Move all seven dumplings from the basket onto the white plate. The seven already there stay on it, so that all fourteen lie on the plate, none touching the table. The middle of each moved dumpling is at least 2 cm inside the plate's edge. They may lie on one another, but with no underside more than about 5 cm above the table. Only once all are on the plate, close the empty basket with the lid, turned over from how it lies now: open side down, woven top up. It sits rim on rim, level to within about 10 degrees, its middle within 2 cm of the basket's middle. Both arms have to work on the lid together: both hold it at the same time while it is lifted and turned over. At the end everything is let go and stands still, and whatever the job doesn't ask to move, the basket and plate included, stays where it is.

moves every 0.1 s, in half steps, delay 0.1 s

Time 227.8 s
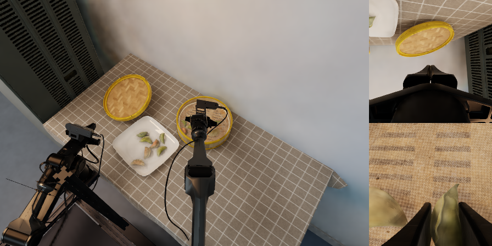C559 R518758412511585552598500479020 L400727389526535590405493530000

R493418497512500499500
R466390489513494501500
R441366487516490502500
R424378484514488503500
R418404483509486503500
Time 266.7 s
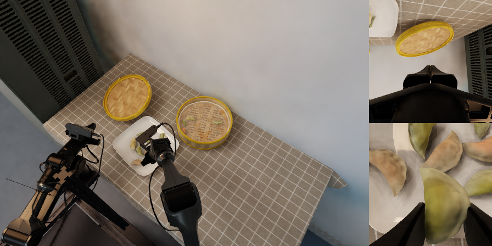C559 R462752363477594525572499569029 L400727389526535590405492530000

R492530498493502497500
R494528499493502497500
R496520501
R492510503
R492506506500500500500
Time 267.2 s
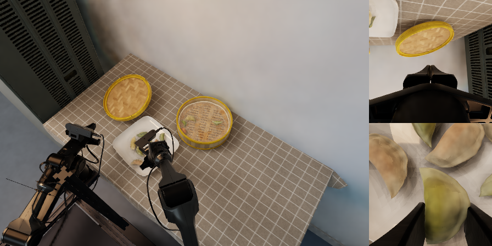C559 R461759361479596520572501569029 L400727389526535590405492530000

R493506504
R493508504499500498500
R492506506
R492500506
R494492509
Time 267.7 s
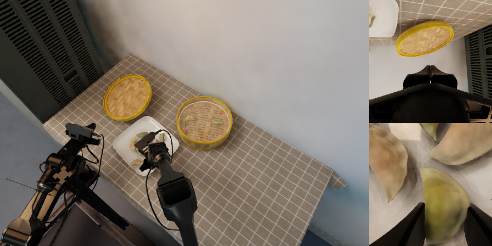C559 R460763360480597517572502570029 L400727389526535590405492530000

R497488509503502501514
R497488509503502501511
R497488509503502501505
R497490507
R498492504
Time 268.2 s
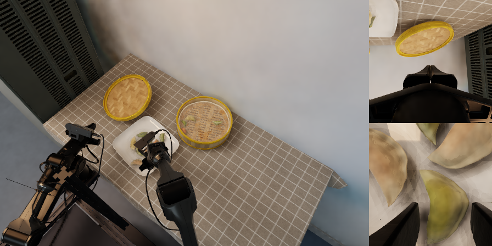C559 R460762361480596519572501569040 L400727389526535590405492530000

R499496503
hold
hold
hold
hold
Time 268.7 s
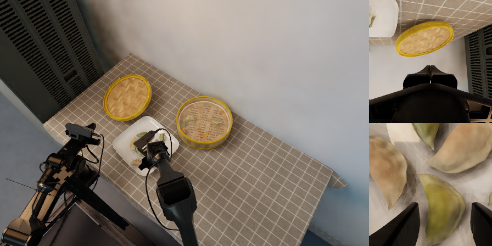C559 R460762361480596519573501569040 L400727389526535590405492530000

hold
hold
R500470500505502504500
R503442501511502505500
R521410520515512512500
R537394538517522518500
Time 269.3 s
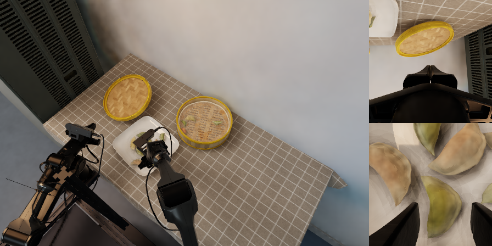C559 R459754363478595524573499569040 L400727389526535590405492530000

R554416551514528517500
R559440559511528517500
R559458562507526514500
R543474546505520511500
R544484547502520511500
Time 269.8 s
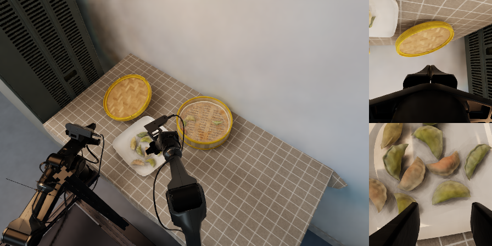C559 R470742373475590535583501556040 L400727389526535590405492530000

R547494552502520511500
R556494561503522512500
R544496547502518511500
R545496549502518511500
R549498554502518511500
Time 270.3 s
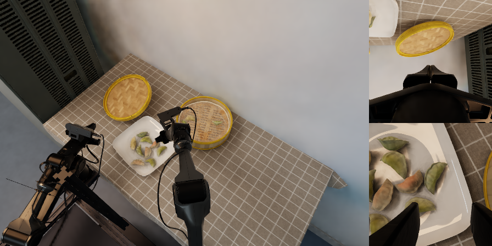C559 R480740385475588541590505544040 L400727389526535590405492530000

R555500560503520512500
R547502548502516511500
R540504541504514509500
R533504535503512508500
R530504533503510508500
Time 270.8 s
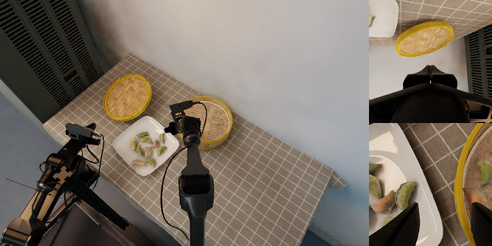C559 R489740395475585546593509535040 L400727389526535590405492530000

R527504530503510508500
R523504523502508506500
R518504519502506506500
R516504516501506504500
R513502515501506504500
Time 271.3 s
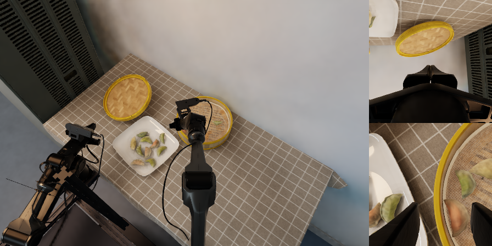C559 R493740400475584549595510531040 L400727389526535590405492530000

R513502515501506504500
R514502514501506504500
R514504510
R509504506
R505502504
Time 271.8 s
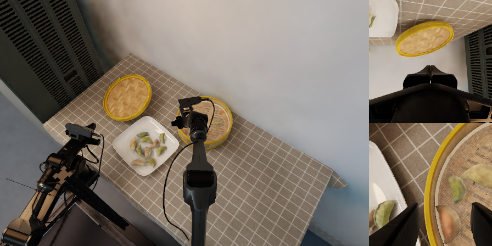C559 R495741402475583549595511528040 L400727389526535590405492530000

R502502503
hold
hold
hold
hold
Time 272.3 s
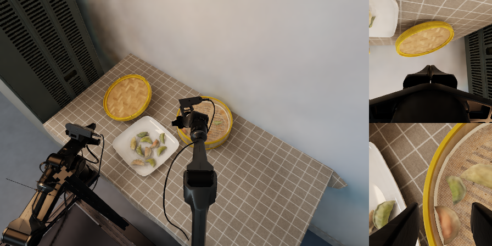C559 R495741402475583549595512528040 L400727389526535590405492530000

hold
hold
hold
R503520519
R506538534503502501500
R506536530
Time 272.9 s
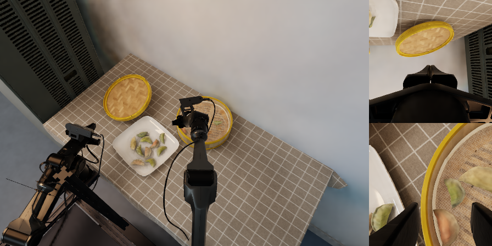C559 R496743405475583550595513527040 L400727389526535590405492530000

R503542519500500500500
R503538515500500500500
R502536513499500498500
R501532512
R501526509499498498500
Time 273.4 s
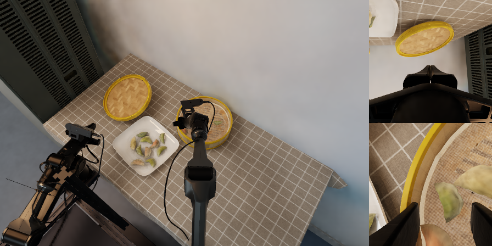C559 R496752407474584548596514526040 L400727389526535590405492530000

R500520507
R500516507
R501514504
R499516506499498498500
R498518504
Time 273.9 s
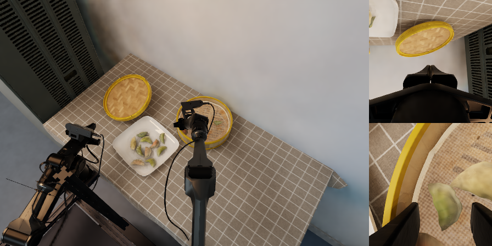C559 R496756408475584548596514526040 L400727389526535590405492530000

R497514502
R497510499
R496508498
R495508496499498498495
R497508495499498498495
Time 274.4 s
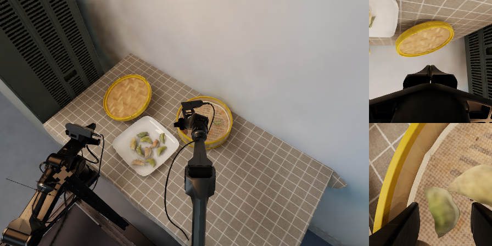C559 R496757409475584548596514526038 L400727389526535590405492530000

R497508495497498499492
R498508497499498498492
R498506497499498498492
R498506497499498498492
R501506497500500500492
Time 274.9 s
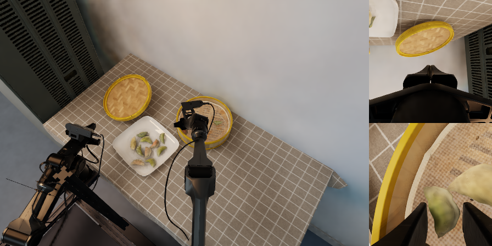C559 R496757409475584548596514526025 L400727389526535590405492530000

R501504497500500500492
R501504497498500501492
R501504497498500501492
R501504497498500501495
R499504498498500501506
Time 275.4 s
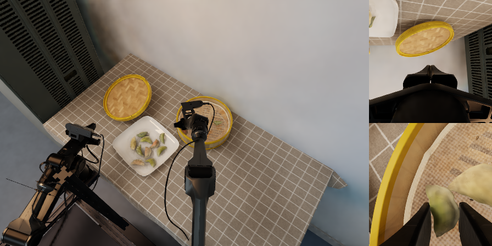C559 R496757409475584548596514526021 L400727389526535590405492530000

R498504497
R498502497
hold
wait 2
R503486498502500499500
R506468498504502499500
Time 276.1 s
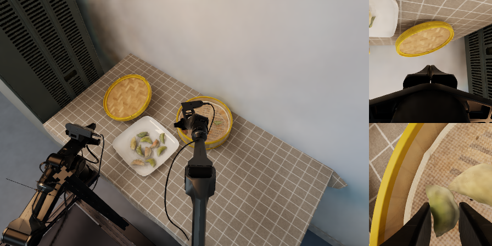C559 R496757409474584548596514526021 L400727389526535590405492530000

R512446499509496496500
R515424504514492493500
R518396502519480485500
R519376497523472480500
R500392478518462476500
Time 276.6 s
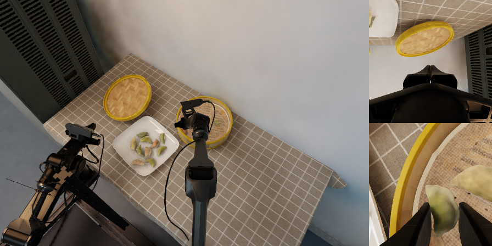C559 R497748407474584548593509535021 L400727389526535590405492530000

R479416461512458478500
R460454452504456478500
R451480449498456479500
R443496451497454481500
R445504455498454482500
